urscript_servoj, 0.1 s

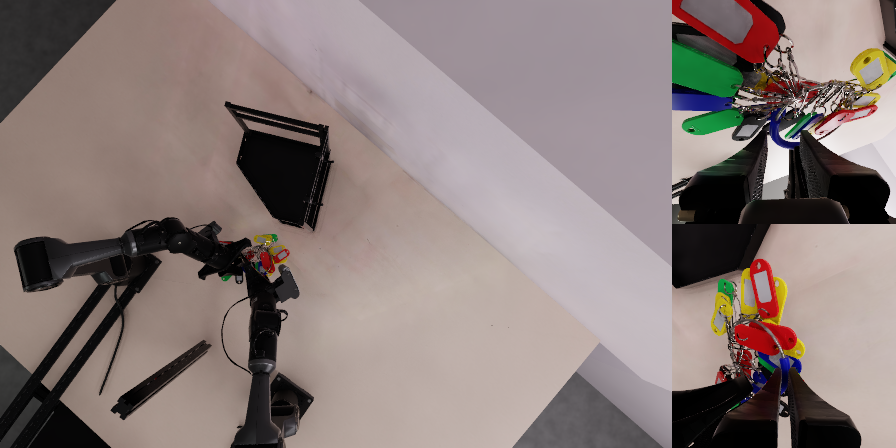R joints 38 90 -52 19 33 55, 224 -18 117, 17 41 -90, -39 -81 -44, 4. L joints -35 83 -46 -44 43 -73, 213 35 118, 8 -61 -79, 93 -25 28, 27. Camera 409 -116 1264, 5 4 -100, 66 -75 0
servoj([0.6565, 1.5709, -0.9072, 0.3234, 0.5763, 0.9613]) # right
rq_move(244) # right
servoj([-0.6041, 1.4534, -0.8054, -0.7690, 0.7427, -1.2738]) # left
rq_move(187) # left

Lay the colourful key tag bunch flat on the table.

servoj([0.6526, 1.5584, -0.9223, 0.3275, 0.5702, 0.9527]) # right
rq_move(255) # right
servoj([-0.6181, 1.4743, -0.7844, -0.7930, 0.7101, -1.2347]) # left
rq_move(190) # left
